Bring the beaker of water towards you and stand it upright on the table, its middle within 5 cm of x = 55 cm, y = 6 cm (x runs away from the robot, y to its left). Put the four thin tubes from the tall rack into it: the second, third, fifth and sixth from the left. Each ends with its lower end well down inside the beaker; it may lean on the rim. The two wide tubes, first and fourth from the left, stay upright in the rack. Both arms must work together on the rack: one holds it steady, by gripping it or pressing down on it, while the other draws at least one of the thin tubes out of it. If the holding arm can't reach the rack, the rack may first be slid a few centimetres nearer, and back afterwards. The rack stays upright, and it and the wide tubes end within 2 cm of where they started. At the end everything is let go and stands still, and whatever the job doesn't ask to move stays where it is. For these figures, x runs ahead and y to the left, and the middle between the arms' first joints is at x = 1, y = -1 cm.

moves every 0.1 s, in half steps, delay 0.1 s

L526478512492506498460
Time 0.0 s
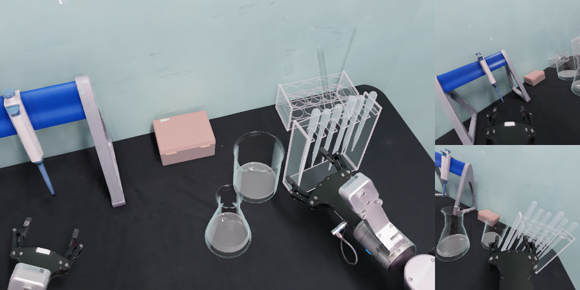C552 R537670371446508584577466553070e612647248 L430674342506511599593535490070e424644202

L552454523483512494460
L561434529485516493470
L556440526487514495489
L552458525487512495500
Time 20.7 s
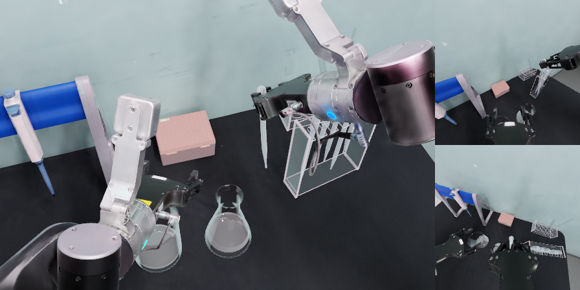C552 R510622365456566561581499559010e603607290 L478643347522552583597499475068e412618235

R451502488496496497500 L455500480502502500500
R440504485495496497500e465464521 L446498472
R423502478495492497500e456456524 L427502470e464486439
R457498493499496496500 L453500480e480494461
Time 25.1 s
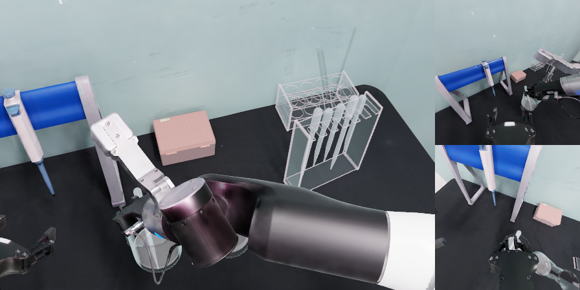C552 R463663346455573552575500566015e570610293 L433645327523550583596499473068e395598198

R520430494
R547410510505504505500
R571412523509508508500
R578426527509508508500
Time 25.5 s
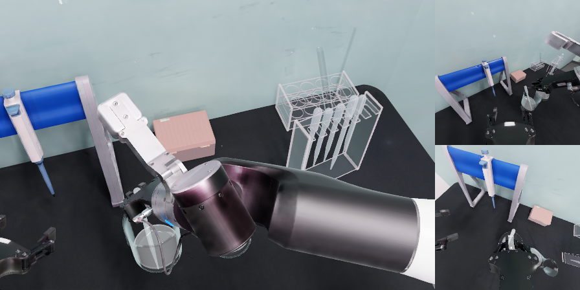C552 R472649347456571555577499564015e578607295 L433645327523550583596499473068e395598198

R567434520507506506500
R560454517505506505500
R554464517505506505500e547504491
R561480519505506503500e552510486
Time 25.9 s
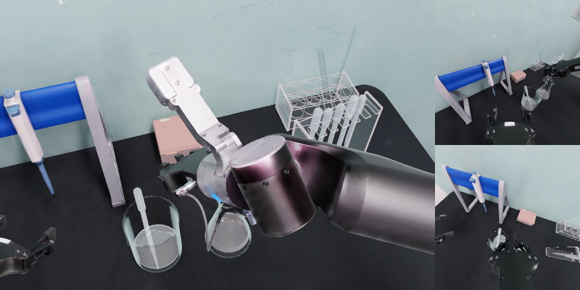C552 R485639351456567560580499560015e591605294 L433645327523550583596499473068e395598198

R568490518503506505500
R574496519503506505500
R550496515504504503500
R550500513504504503500
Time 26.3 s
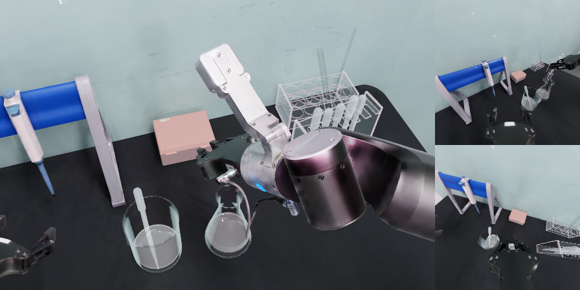C552 R496637355456564563582499558015e600605291 L433645327523550583596499473068e395598198

R560498515503504505500
R577500522504508503500
R550500515504506503500
R548500514504504503500
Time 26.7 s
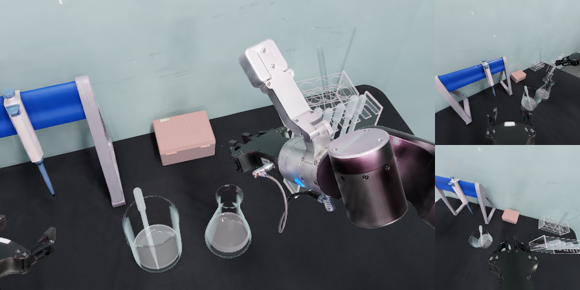C552 R508637358457562566584499555015e610605287 L433645327523550583596499473068e395598198

R560500515504504503500
R577500522505508503500
R552500513504504503500
R552502513504504503500
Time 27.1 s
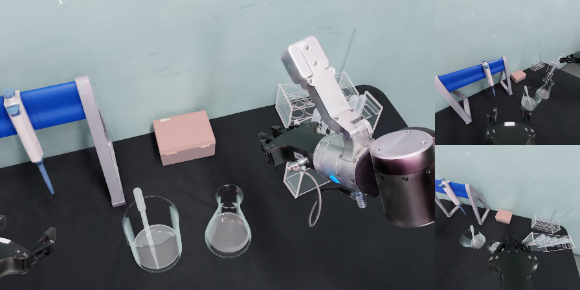C552 R520637361458558570585499552015e619604282 L433645327523550583596499473068e395598198

R562500517504504503500
R575502522504506503500
R552500515504506503500e528504473
R552500513504506503500e528504471
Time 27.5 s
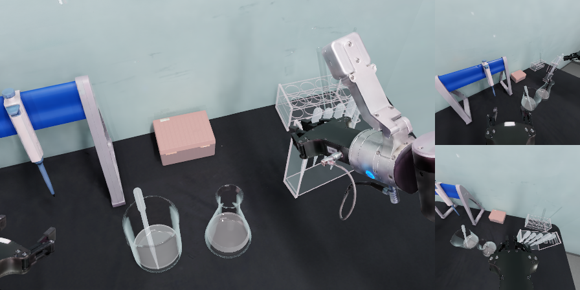C552 R532637365460555573587499549015e627603276 L433645327523550583596499473068e395598198

R561502513503504505500
R577500520505506503500
R552502513504506501500
R551502519
